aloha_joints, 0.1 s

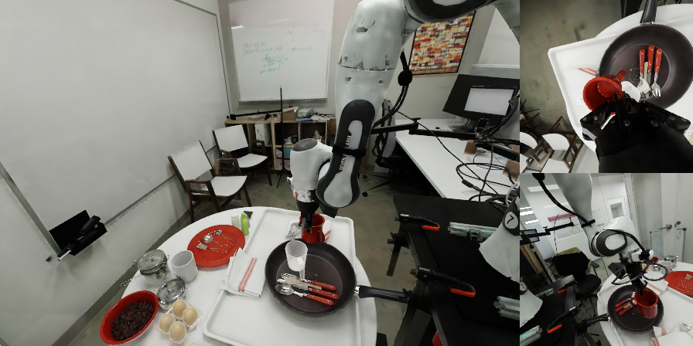R joints 2 39 -13 -133 -9 170 10, 476 -119 184, -5 -16 -99, 16 97 -17, 8. Camera 400 492 712, 33 -83 -44, -94 -33 -8
[0.038, 0.680, -0.222, -2.313, -0.162, 2.973, 0.176, 0.10]

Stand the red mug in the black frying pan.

[0.142, 0.611, -0.272, -2.461, -0.166, 3.056, 0.250, 0.00]
